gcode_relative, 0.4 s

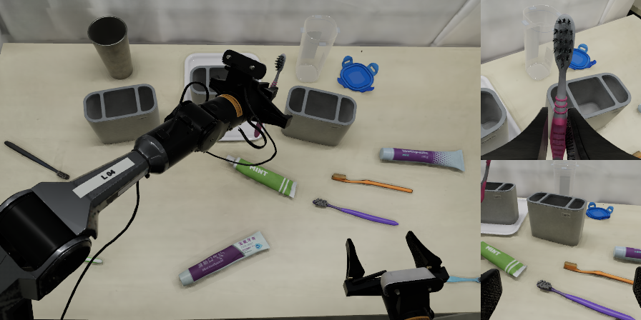R 177 -277 189, 95 13 -29, 15 -99 4, 99. L 449 -81 233, 66 -55 -51, -57 -81 13, 11. Camera 0 -8 879, 43 -3 -90, 2 -100 5

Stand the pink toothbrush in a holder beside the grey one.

T2 G91 G1 X35.6 Y-27.9 Z22.1 A-4.5 B-5.5 C0.7 S0.0
